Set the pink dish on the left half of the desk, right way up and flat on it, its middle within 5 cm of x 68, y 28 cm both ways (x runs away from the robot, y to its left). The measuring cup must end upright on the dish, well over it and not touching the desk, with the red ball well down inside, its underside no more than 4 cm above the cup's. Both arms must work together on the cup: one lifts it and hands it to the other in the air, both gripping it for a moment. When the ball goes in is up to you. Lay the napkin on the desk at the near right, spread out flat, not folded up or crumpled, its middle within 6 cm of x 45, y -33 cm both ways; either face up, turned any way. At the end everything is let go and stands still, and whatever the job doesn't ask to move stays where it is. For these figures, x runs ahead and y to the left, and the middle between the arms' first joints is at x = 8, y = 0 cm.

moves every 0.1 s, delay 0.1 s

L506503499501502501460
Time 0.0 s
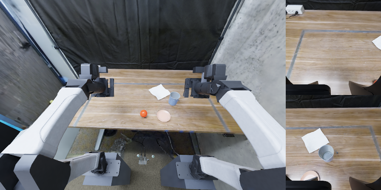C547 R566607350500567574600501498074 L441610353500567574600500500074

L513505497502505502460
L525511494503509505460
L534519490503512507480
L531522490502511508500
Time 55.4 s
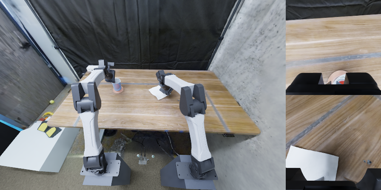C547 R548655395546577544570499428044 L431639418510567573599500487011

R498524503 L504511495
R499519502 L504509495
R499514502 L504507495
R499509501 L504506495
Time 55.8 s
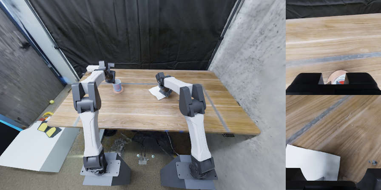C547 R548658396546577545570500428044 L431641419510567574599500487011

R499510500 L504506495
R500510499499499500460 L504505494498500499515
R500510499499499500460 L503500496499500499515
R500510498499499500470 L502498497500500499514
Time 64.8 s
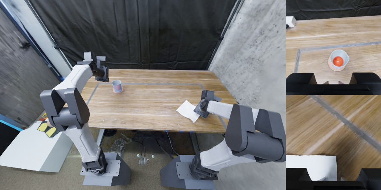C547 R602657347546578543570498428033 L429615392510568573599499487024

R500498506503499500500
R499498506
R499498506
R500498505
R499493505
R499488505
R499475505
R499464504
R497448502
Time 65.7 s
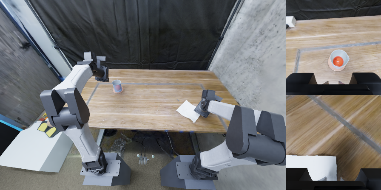C547 R602653347546577544570499428033 L429615392510568573599499487024

R494438499
R490435493
R488438488
R487456486496500502500
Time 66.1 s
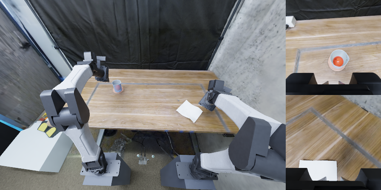C547 R602630348547573549570502429033 L429615392510568573599499487024

R488472486494500502500
R491491487493501502500
R495500491494501502500
R497501495497501501500
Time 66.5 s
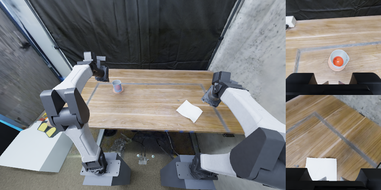C547 R599624345546576546571500429033 L429615392510568573599499487024

hold
R499497502
R499497503
R499497503
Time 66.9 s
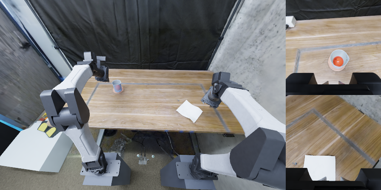C547 R599624344546577545570500429033 L429615392510568573599499487024

R499497503
R499497503
R499497503
R499497503
R499497503
R500497503
R500497503
R501497503
R501498502
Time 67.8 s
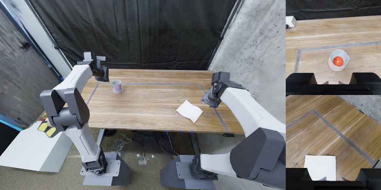C547 R599624344546577545570500429033 L429615392510568573599499487024

R501498502
R501499502
R501499502
R501499502
R501499502
R500499502
R500499502
R500499502
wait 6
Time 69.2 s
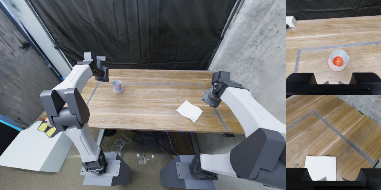C547 R599623344546576546570500429033 L429615392510568573599499487024

hold
hold
hold
hold
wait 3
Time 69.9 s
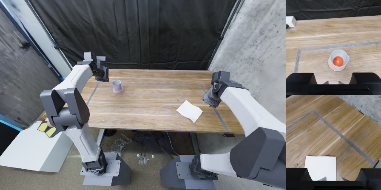C547 R599623344546576545570500429033 L429615392510568573599499487024

hold
hold
hold
hold
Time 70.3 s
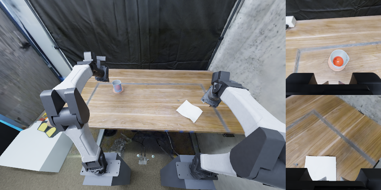C547 R599623344546576545570500429033 L429615392510568573599499487024

done
